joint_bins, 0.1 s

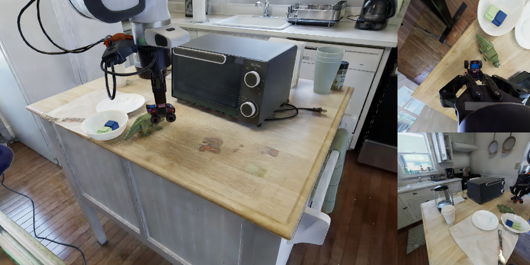R joints 19 6 -37 -140 6 145 27, 460 -152 110, 0 0 -100, 76 65 0, 27. Camera 19 -552 412, 70 46 -55, 52 -85 -4

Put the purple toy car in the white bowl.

130 125 129 125 125 130 136 1
